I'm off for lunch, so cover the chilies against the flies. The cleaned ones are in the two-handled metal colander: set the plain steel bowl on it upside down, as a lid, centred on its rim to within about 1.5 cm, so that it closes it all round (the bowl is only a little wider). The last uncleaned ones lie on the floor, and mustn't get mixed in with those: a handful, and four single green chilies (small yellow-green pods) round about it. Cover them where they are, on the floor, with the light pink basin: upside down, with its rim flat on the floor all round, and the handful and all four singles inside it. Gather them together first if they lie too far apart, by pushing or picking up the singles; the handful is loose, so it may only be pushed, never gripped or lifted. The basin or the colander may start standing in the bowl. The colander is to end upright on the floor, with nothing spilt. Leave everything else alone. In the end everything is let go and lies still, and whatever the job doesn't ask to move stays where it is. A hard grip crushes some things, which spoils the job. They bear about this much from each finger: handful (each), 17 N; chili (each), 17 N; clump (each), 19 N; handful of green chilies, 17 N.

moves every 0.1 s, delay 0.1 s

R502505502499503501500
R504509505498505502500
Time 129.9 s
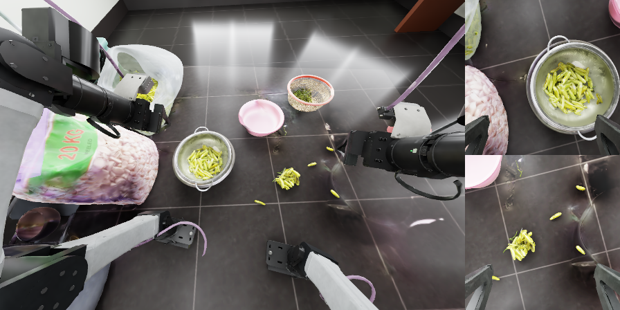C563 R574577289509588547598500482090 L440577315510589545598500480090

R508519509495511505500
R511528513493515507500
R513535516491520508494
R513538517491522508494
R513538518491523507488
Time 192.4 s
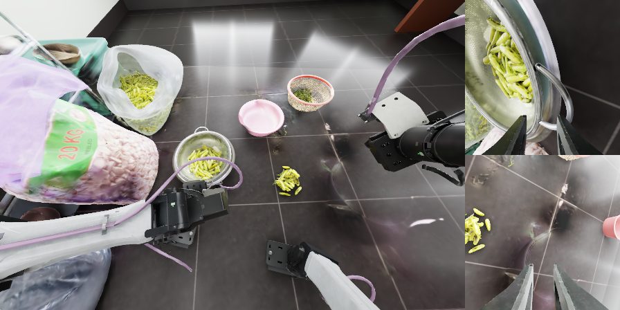C563 R582573294523581553582454534017 L466628281492580560507561421025

hold
L502499501
hold
hold
hold
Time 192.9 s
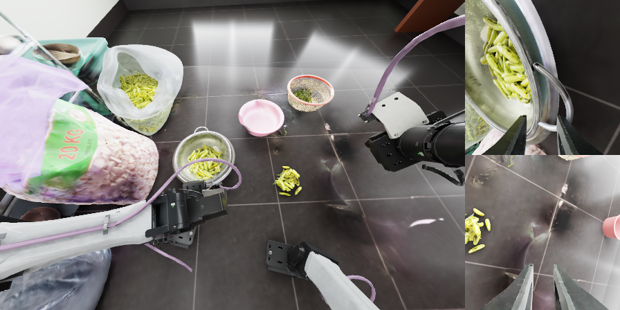C563 R582573294524581553582454534017 L465628281493580560508561421025

hold
hold
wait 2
L503504505500499499500
L506508510500498498500
L507514514500498499500
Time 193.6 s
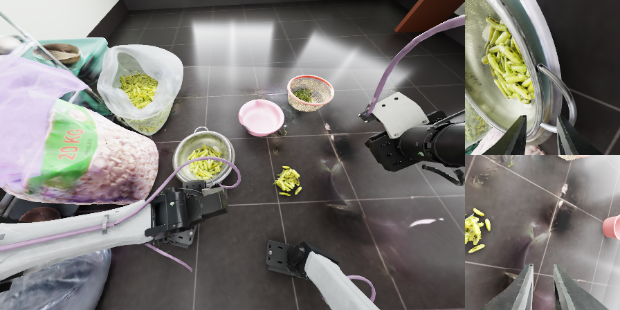C563 R582573294524581553582454534017 L466628282493579561510561421025

L507519515500499500500
L507520514
L506518513
L505516506498503499500
L504512500497503500500
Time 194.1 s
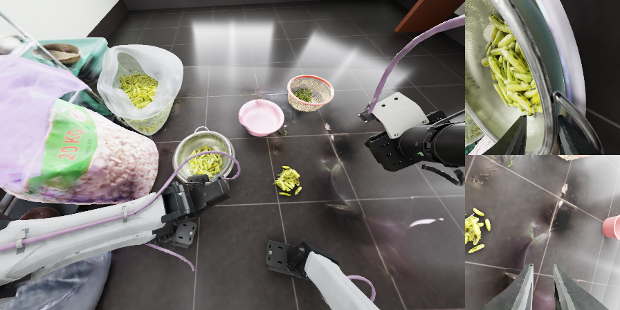C563 R582573295524581553582454534017 L466633289491578562515563424025

L503512498497503500500
L502512497497503500500
L502512497497502500500
L502512497496502500500
L502512497496502501476
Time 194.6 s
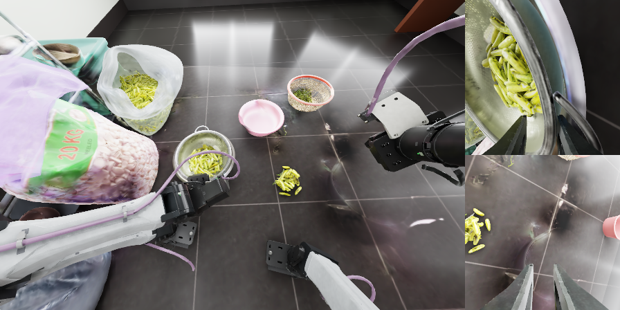C563 R582573294523581553582454534017 L467633289492577563514563424025

L502512497496502501476
L502508500499502501489
L504505498498503500490
L505505498499503500490
L504505498498502500490
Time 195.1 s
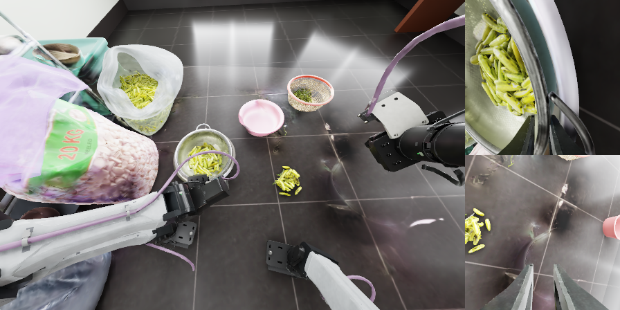C563 R582573294523581553582454534017 L466634289491579561514562423011

L504501500501502500490
L504497502504502501490
L503490504507502501490
L502483507510502502490
L502472511510502501490
L501461515509501501490
L502451519509500500490
L505441523510499498490
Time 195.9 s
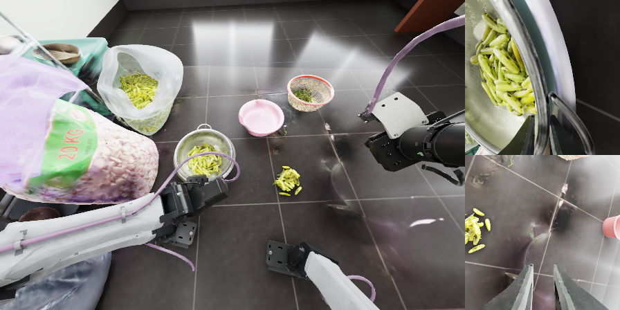C563 R582573294523581553582454534017 L465633288491579561509561421011

L506436520512498497490
L505434514512499497490
L503437510511498498490
L501440508511498499490
L500453508511497499490
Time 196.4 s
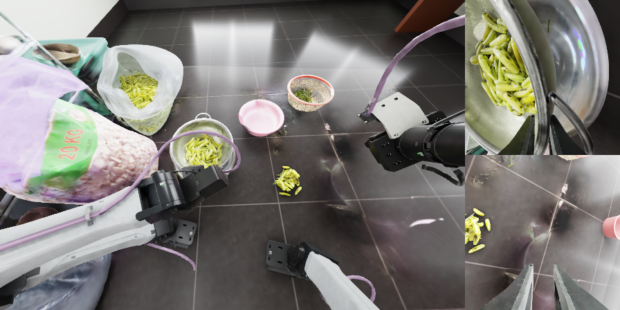C563 R582573294523581553582454534017 L467617290492579561509561422011

L499465509511497498490
L498473511511496498490
L499475512512496497490
L502474514512496496490
L504473514513496495490
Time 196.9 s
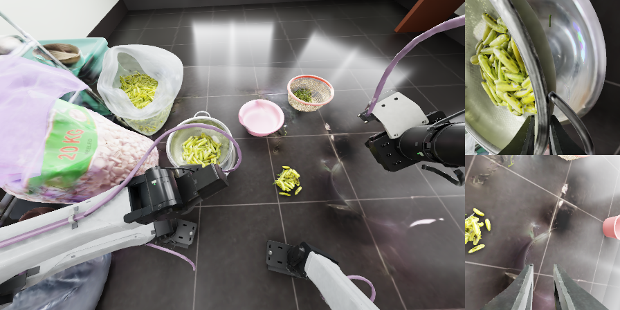C563 R582573294523581553582454534017 L466613289490580559506560420011

L504474514513496495490
L501478513512497497490
L498485511510497499490
L497491509507498501490
L498494507505498501490
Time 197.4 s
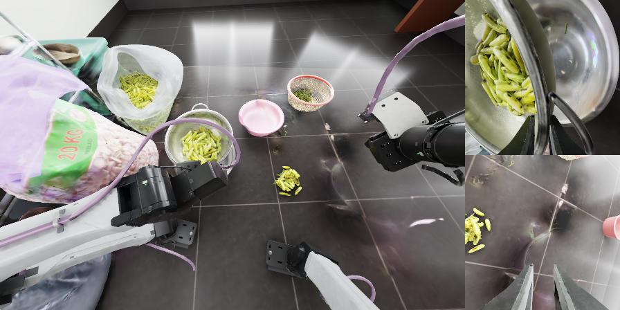C563 R582573294523581553582454534017 L467608291492576565511565425011

L500496505504499501490
L501498503
L501499502
hold
hold
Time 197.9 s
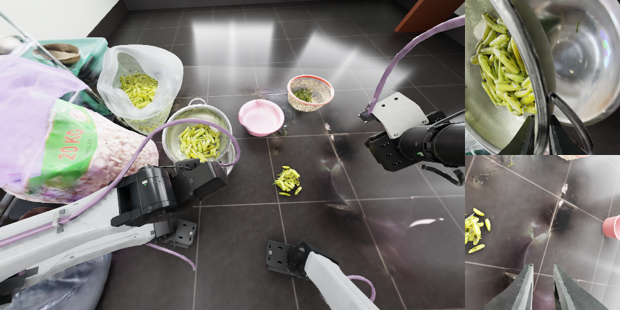C563 R582573294523581553582454534018 L466606293491572568512569429011

hold
hold
hold
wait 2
L501500504497501498490
L502500509495502497490
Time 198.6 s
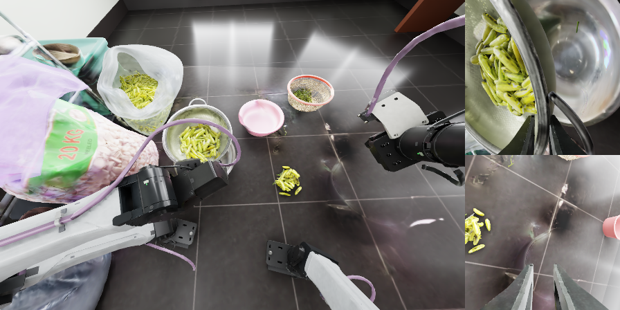C563 R582573294523581553582454534018 L466606293491572568511569428011

L505499523491505495490
L508499532488508493490
L513499539488512492490
L519499541489516491490
L524499535492518490490
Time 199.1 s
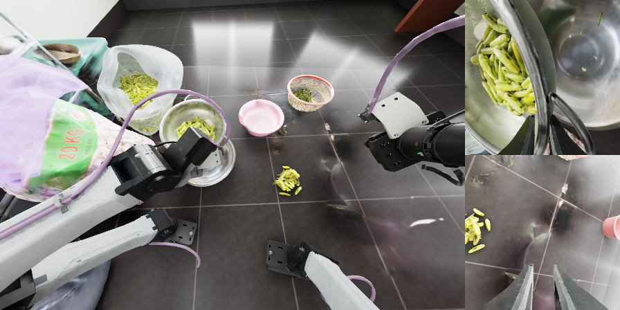C563 R582573294524581553582454534018 L462605304488578561515562423011

L526496536495519489490
L525493539499519489490
L524491538501517488490
L523488543503516488490
L524486546504517488490
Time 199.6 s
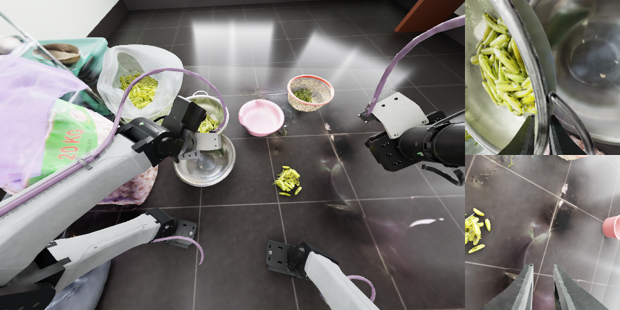C563 R582573294524581553582454534018 L461607318494583555508555417011

L524485543505516488490
L524485545506516488490
L524484546506516487490
L524484543506515487490
L523484546507515487490
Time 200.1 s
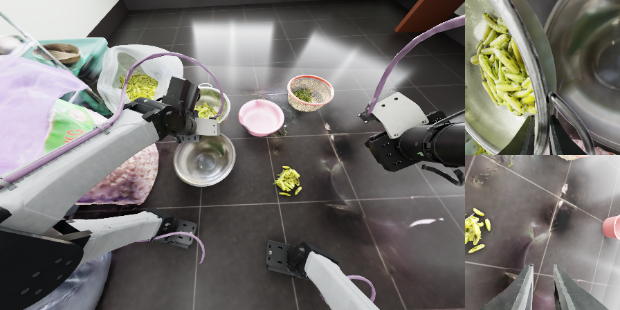C563 R582573294524581553582454534018 L460606333498584554501554416011

L522483548507516487490
L523483543506516487490
L522483546507516487490
L523483547507516488490
L523484542507516487490
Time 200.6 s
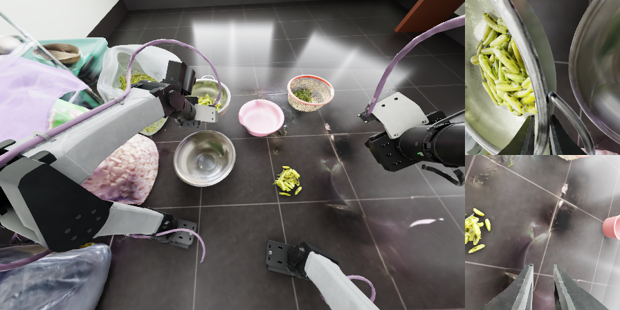C563 R582573294524581553582454534018 L459606347501584554495554416011

L522486544506516488490
L521488544506516488490
L522487538505515488490
L522491535504515488490
L522493530503514489490
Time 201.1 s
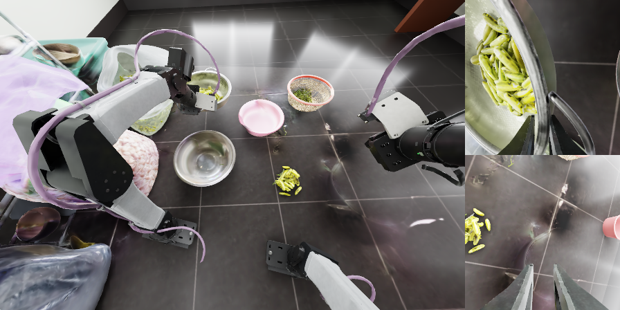C563 R582573294524581553582454534018 L458607364503584554489554417011

L522495529503514489490
L521495524503513489490
L521497515502512489490
L521498509502511488490
L522497507502510488490
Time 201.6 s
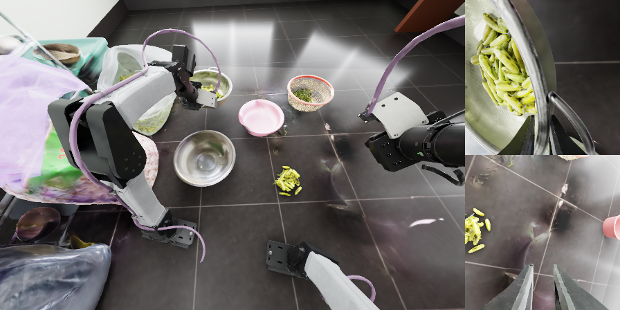C563 R582573294524581553582454534018 L457610371502585553484552416011

L522498507502509488490
L522498508502509488490
L521499508502509489490
L522498509502509489490
L522494509503508488490
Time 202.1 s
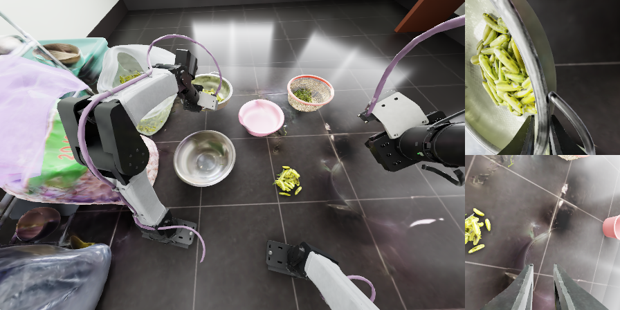C563 R582573294524581553582454534018 L457614371502587550482549415011

L522491508504508488490
L522488507504508487490
L523487507504508487490
L523488507504509487490
L523488507504509487490
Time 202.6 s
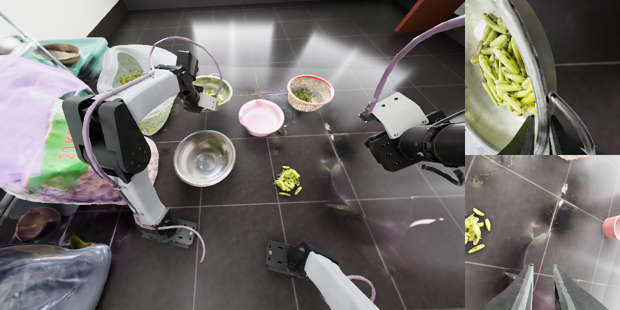C563 R582573294524581553582454534018 L457615371501587549482549415011

L522489506504508487490
L521490505504507488490
L519491504503506489490
L515493502502506491490
L512495500501505492490
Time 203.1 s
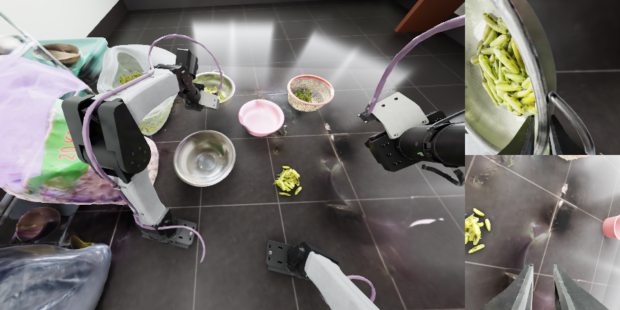C563 R582573294524581553582454534018 L460614373507585552481552417011

L509496498500504494490
L506496498500502496490
L504497498
L502497498
L501497498
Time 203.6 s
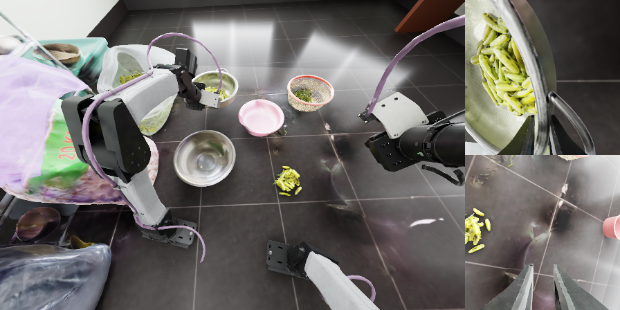C563 R582573294524581553582454534018 L462613374514584552481554418011

L500497498
L500497498
L500498498
L500505498
L500512499
L500520499
L500526498
L499528498
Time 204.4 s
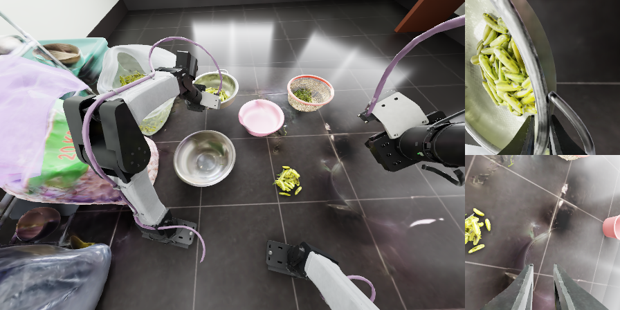C563 R582573294524581553582454534018 L463616373514584552481554418011

L500529499499500501490
L500529501
L500531502
L500528502
L500531500
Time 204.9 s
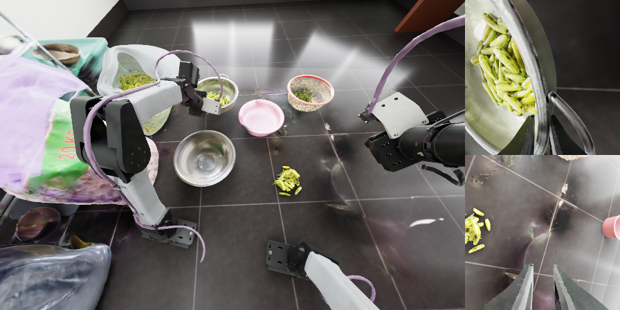C563 R582573294524581553582454534018 L463622373514584553481555418011

L500532500497500501490
L500535499497500502490
L500534498496500502490
L499536498495500502490
L499537497495500502490
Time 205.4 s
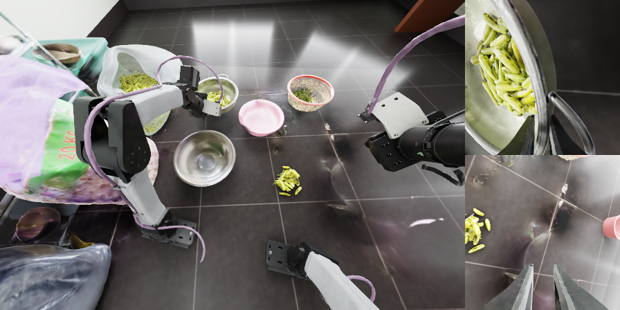C563 R582573294524581553582454534018 L463624374514582555482557420011

L499539497495500502490
L499540496495500502490
L499539496494500502490
L499535496495500502490
L499531496495500502490
